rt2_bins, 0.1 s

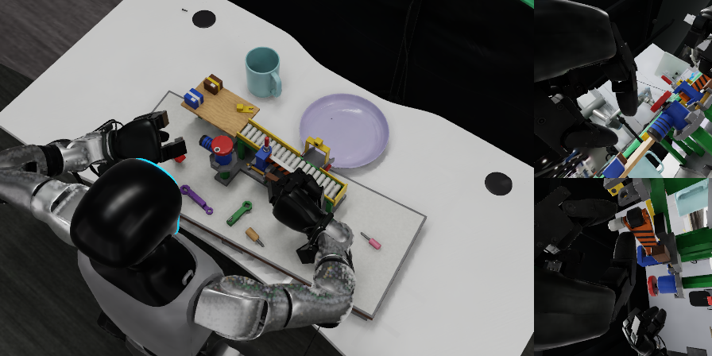R 354 -43 145, 90 38 -20, -39 92 -1, 21, tips -9 69 131, -7 100 128, -48 45 62. L 277 197 182, 86 0 -52, -14 96 -24, 24, tips 6 -73 130, 7 -101 130, -40 -46 63. Camera -286 -384 1383, 42 27 -86, 55 -84 0

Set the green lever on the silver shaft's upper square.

0 126 127 132 128 128 128 189 128 128 128 128 128 128 128 128 128 127 117 123 132 130 124 198 128 128 128 128 128 128 128 128 128
